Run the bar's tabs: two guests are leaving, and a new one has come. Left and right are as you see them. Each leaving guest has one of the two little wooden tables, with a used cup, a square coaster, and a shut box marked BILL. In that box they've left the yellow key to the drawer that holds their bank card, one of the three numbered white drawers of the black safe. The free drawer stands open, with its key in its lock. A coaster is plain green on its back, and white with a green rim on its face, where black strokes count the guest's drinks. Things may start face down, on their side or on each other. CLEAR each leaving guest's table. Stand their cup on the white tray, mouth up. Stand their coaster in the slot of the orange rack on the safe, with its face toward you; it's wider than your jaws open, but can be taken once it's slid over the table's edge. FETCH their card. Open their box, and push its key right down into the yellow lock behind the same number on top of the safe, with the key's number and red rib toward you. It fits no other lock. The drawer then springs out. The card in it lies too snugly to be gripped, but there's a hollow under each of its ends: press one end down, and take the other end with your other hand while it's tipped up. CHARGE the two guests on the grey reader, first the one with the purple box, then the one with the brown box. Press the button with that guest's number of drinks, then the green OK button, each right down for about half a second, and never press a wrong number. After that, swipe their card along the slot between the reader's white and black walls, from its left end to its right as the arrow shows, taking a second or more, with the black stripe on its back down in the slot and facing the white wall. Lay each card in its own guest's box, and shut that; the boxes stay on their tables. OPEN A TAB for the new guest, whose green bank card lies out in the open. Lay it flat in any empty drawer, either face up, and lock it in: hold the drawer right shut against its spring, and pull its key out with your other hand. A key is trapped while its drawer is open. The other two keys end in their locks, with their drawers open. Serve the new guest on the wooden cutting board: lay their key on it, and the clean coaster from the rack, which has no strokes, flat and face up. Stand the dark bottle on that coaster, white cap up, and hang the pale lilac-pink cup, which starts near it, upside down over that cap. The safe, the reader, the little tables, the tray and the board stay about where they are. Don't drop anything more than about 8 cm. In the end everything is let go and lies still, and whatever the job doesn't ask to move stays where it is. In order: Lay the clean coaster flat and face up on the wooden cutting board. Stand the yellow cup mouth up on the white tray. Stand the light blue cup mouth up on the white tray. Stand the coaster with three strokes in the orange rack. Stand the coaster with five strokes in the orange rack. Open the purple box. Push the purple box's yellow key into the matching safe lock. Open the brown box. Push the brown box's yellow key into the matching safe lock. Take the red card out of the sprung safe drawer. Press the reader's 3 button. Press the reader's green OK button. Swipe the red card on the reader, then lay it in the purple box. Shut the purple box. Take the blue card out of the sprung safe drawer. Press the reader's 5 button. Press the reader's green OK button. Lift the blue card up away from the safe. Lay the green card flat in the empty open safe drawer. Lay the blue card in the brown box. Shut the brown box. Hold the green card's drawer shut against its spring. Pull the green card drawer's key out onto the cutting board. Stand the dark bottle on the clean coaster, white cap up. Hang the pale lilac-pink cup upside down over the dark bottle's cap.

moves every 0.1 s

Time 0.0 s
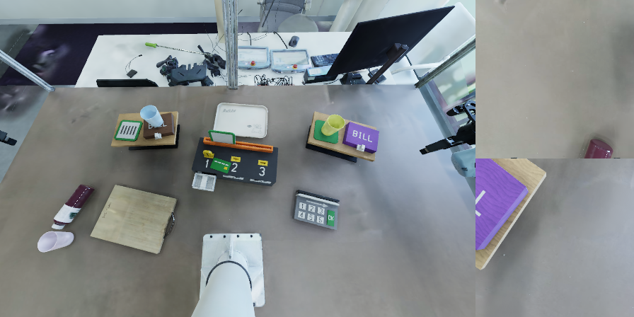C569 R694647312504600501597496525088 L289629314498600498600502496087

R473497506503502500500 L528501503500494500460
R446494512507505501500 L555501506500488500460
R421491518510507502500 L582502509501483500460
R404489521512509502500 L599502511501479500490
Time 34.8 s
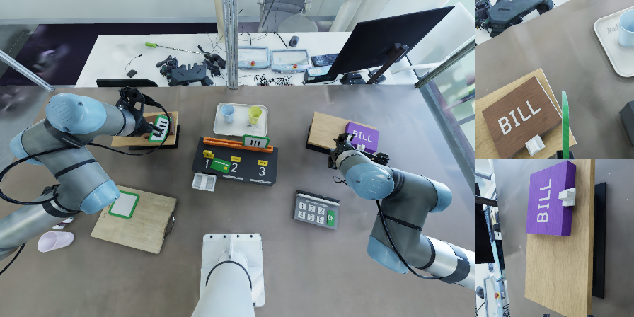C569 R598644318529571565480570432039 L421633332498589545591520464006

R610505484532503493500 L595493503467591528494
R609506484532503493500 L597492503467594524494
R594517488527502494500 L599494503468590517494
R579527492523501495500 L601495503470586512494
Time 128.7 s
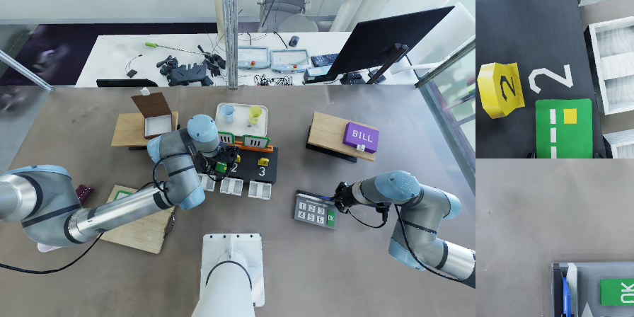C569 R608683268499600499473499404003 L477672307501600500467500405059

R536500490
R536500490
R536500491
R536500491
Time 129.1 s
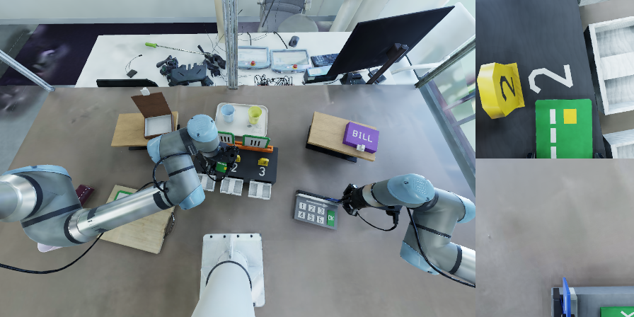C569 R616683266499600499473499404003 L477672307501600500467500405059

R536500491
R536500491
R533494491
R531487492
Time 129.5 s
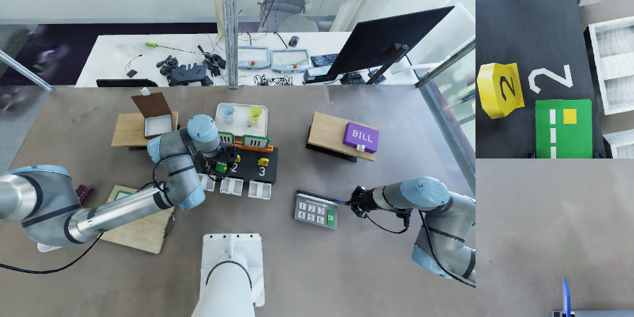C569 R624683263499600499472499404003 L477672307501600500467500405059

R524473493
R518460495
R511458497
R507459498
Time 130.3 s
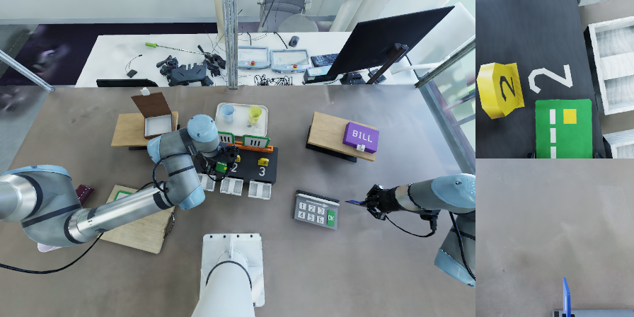C569 R629670262499600499473499404003 L477672307501600500467500405059

R502497499
R501498499
hold
hold
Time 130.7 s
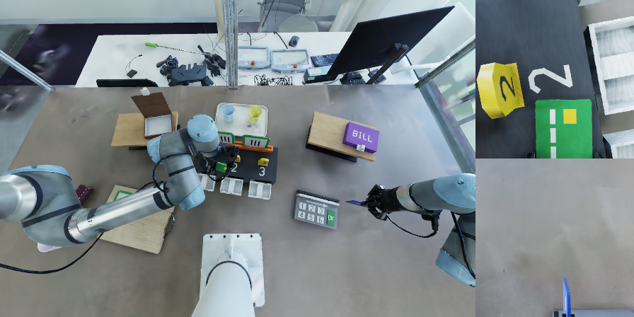C569 R630669262499600499473499404003 L477672307501600500467500405059

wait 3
L500501500
L500501501
L500502501
L500503501
L500503501500499501500
L500502501
L500502501
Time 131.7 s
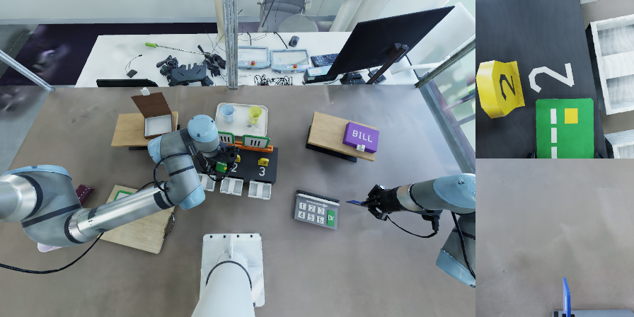C569 R630669262500600499472499404003 L477673308501600500468500405059

hold
L501501500
hold
L500501500
hold
L500501500
hold
L500500500
hold
L499499500
hold
L499498500
L499497500
L499497500
L500498500
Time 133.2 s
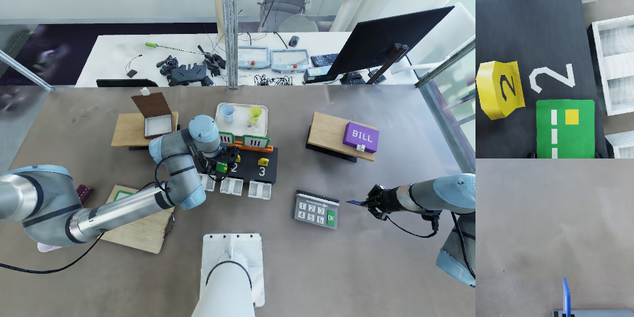C569 R630669262500600499472499404003 L477673308500600500468500405059

hold
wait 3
L500499500500500500460
L500499501500500500460
L500499501500500500460
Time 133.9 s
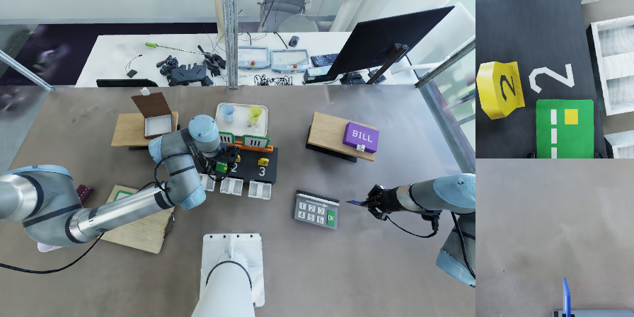C569 R630669262500600499472499404003 L477673308500600500468500405056

hold
L500500500500500500460
L500500500500500500460
L500501500500500500460
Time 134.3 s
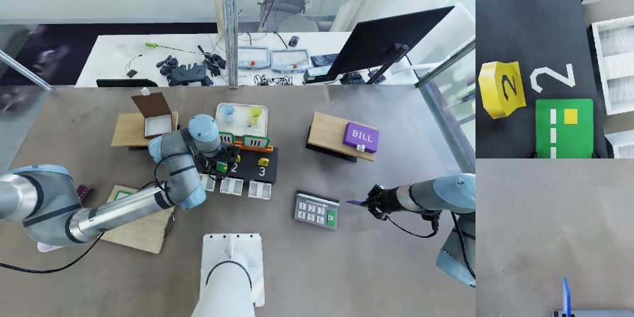C569 R630669262500600499472499404003 L477672308500600500468500405053

L499492497
L499484495
L497480482
L496479469
L500484460500498500490
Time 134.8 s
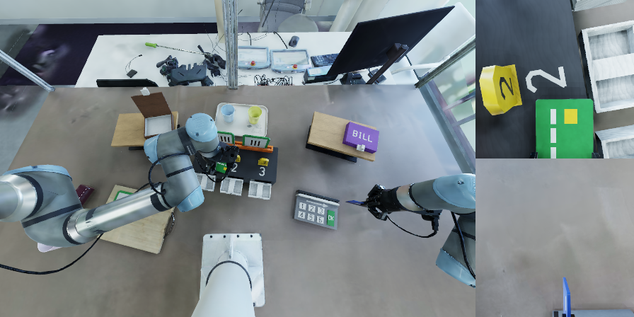C569 R630669262500600499472499404003 L477668305500600500468500405053

L505490453500496500490
L515498455500493500490
L524504458500491500490
L531509460500489500490
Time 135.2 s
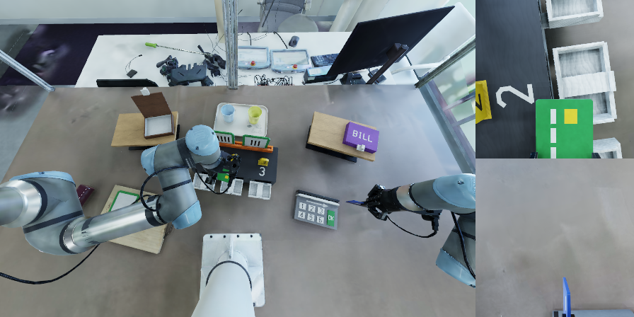C569 R630669262500600499472499404003 L479666295500600500472500404053

L536511462500488500490
L533511468500489500490
L528511473500490500490
L520508481500493500490
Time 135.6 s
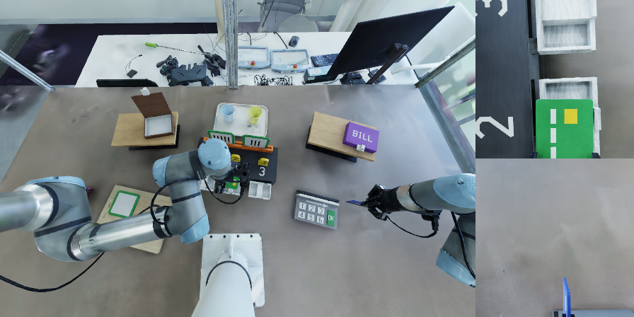C569 R630669262500600499472499404003 L487669287500600501481501402053

L513505488500496500490
L507503493
L504502496
L502502497
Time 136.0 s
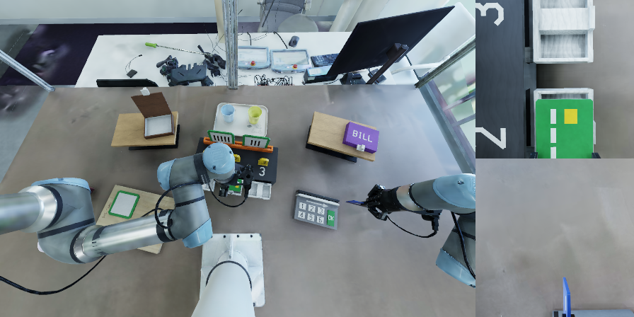C569 R630669262500600499472499404003 L490670285500600501484501401053

L501501498
L501501498
hold
hold
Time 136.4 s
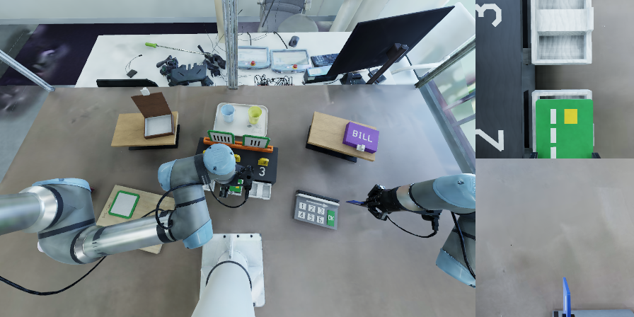C569 R630669262500600499472499404003 L490670284500600501484501401053

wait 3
L499505500
L499510500
L499513500
L498515500
L498514500
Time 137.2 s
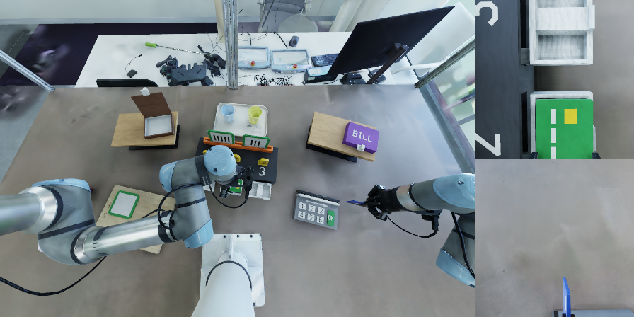C569 R630669262500600499472499404003 L490672284501600501484501401053

L498513500
L498510500
L498507500
L498504500
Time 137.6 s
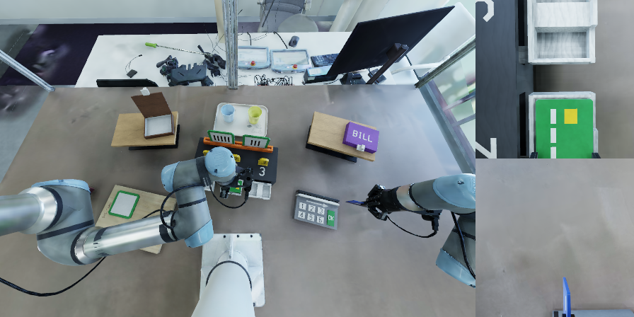C569 R630669262500600499472499404003 L490674284501600501484501401053

L498503500
L499502500
hold
hold
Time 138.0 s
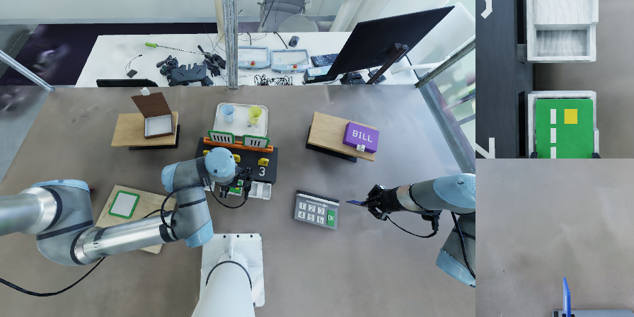C569 R630669262500600499472499404003 L490675284500600501484501401053

L500499500500499500514
L500499500500499500507
L500499500500500500507
L500499500500500500507
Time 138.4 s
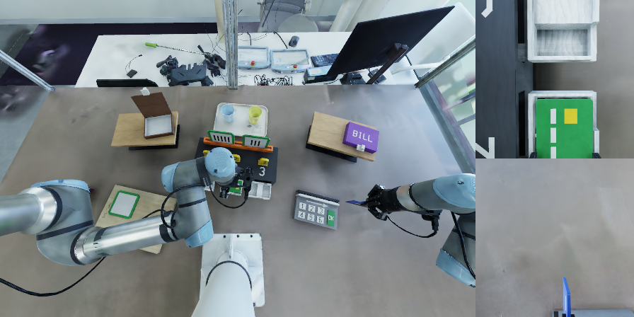C569 R630669262500600499472499404003 L490675284500600501485501401058

L500485500500500500505
L500471500
L501464500
L501461501
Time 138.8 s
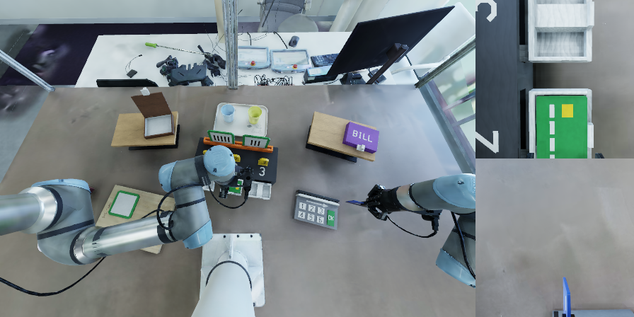C569 R630669262500600499472499404003 L489671284500600500485500401059

L501470501
L501479501
L501488501
L501493502
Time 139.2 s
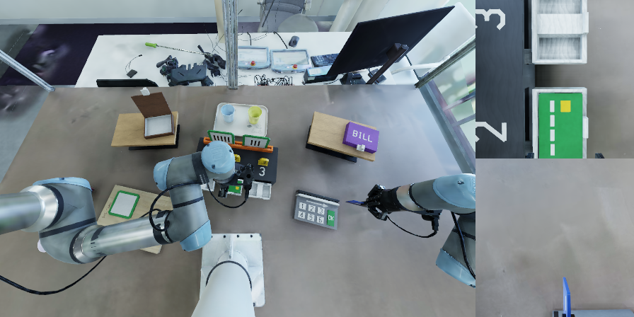C569 R630669262500600499472499404003 L489665284500600500485500401059

L501496502
L501497502
L501498501
hold
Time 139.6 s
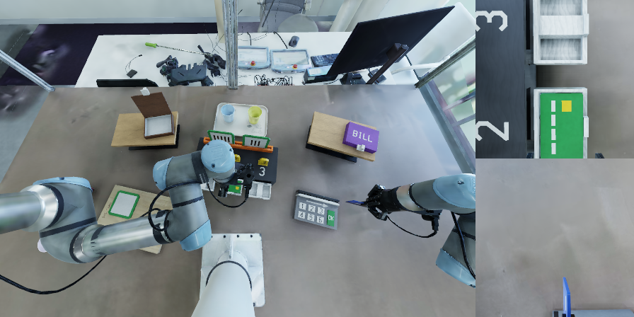C569 R630669262500600499472499404003 L490664284500600500485500401059

hold
hold
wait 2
R497477497 L492480506496483491514
R493454494501498501497 L484459513491466482514
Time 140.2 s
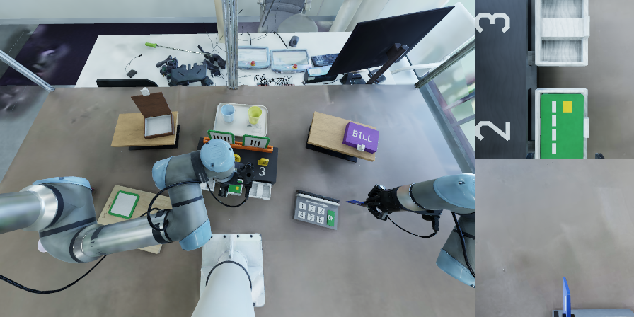C569 R629668262499600499473499404003 L489663284502600500488500401059

R470449500503492504497 L476439519485450475514
R448450508505486508497 L470426523479440471514
R426460517508481511497 L467418524473435470500
R411468524510477513497 L466414524467434470500
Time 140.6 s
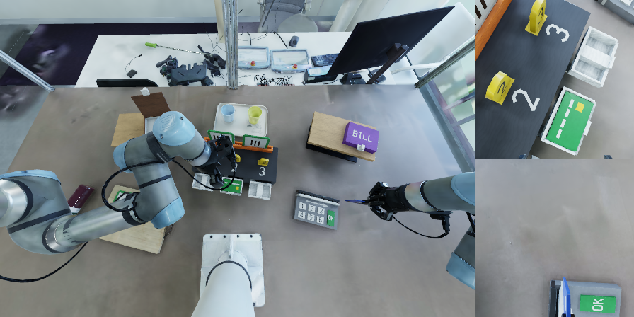C569 R622657262496600501479500402003 L485649289524597493526487404073

R401473529512474513497 L466415523463438473500
R396476531513473513497 L466417522460442474500
R394478532514473513497 L470432518465454480500
R393478532515473513497 L475447514470465484500
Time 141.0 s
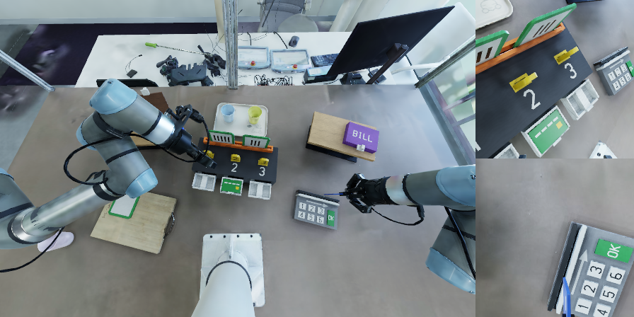C569 R595650271482598510503511401003 L477627296554583485563448442073

R393478532516473513497 L481466509479477490500
R392478532517473512497 L488480505487487494500
R392478532518473511497 L492490502493493497500
R393479532519474511497 L496496501496496499500
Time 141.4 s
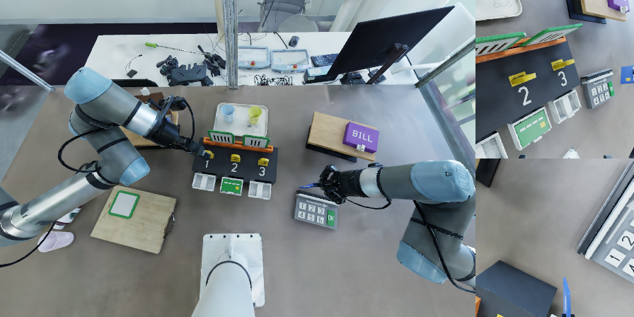C569 R570645279469593518523526406003 L474621297562577482566437459073

R393479532520474510497 L497499501
R393479532521475510497 L498501501
R393479532521475509497 L498501501
R392479533522476508497 L499502500
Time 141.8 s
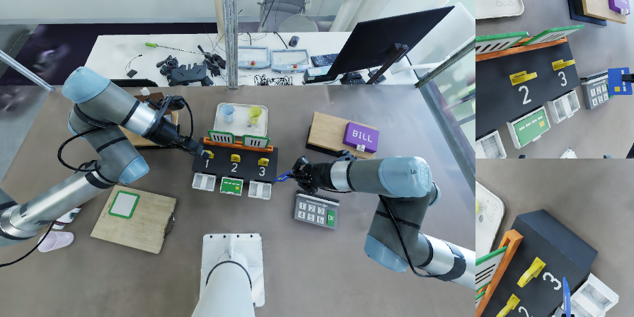C569 R548641286458588524537541417003 L473620297562576482567436461073

R392478533523477508497
R392478533524477508497
R392478532525478507497
R392478532525478507497
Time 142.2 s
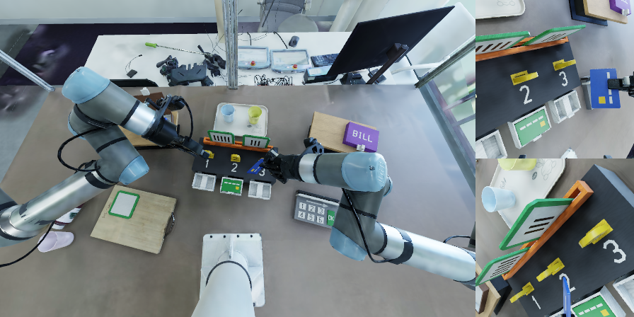C569 R522636294447579531548558435003 L473621297562576482567436461073

R396479530525480506497
R400479529524481506497
R418483523520485505497
R435486518516489503497
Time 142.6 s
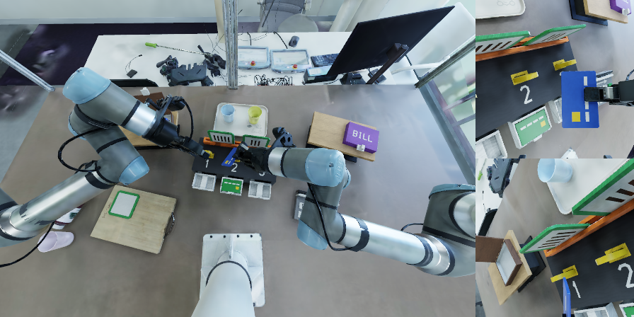C569 R496631302437568537554573459003 L473621297562576482567437461073

R457491512511493502497
R474495507507496501497
R486497503504498501497
R493499501
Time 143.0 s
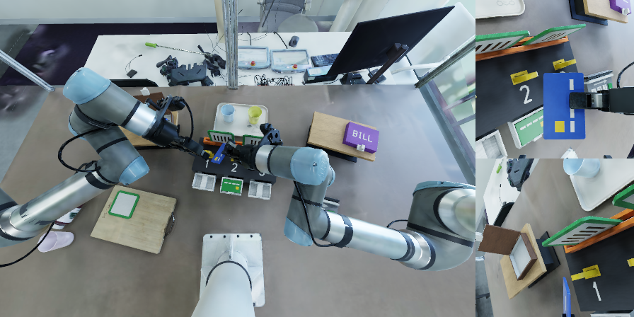C569 R488629304435565539555576466003 L473621297562576482567437461073

R496500500
R497500500
R498500499
hold
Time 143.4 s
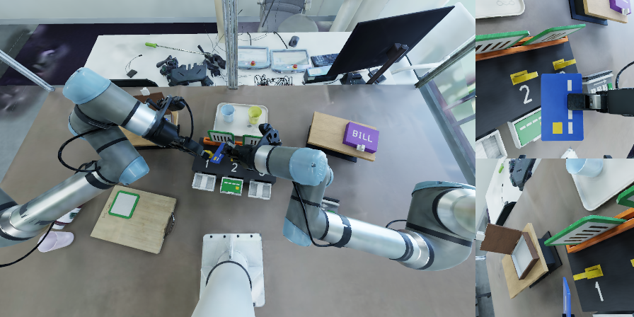C569 R487629305434564540555577467003 L473621297562576482567437461073

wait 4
L509508503
L519517506
L525524506
L529529504
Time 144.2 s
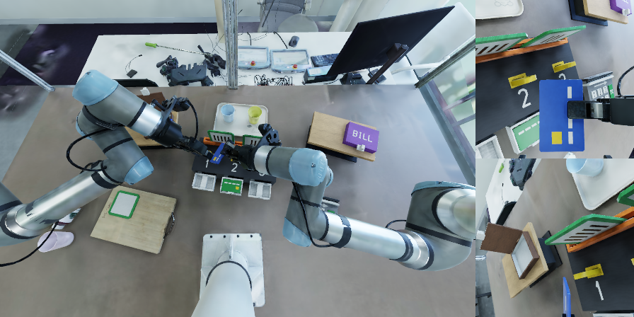C569 R487629304434564540555577467003 L477623298562576482567437461073

L526528501
L523525498
L516519498
L510513498
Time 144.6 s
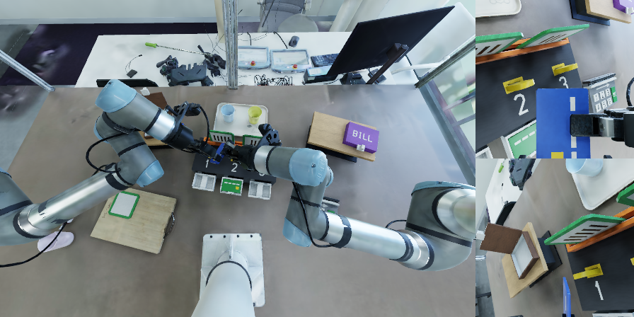C569 R487629304434564539555577467003 L482629298562576482567437461073

L505508498
L503505499
L501503499500500501460
L501502500500500501460
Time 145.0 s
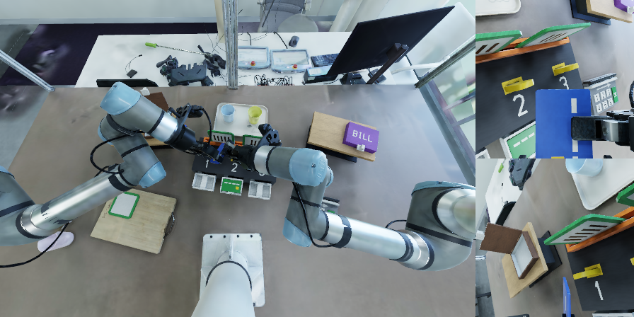C569 R487629304434564539555577467003 L483630298562576482567437461073

L500501500500500501460
hold
L500499500500500500460
L500499500500500500460
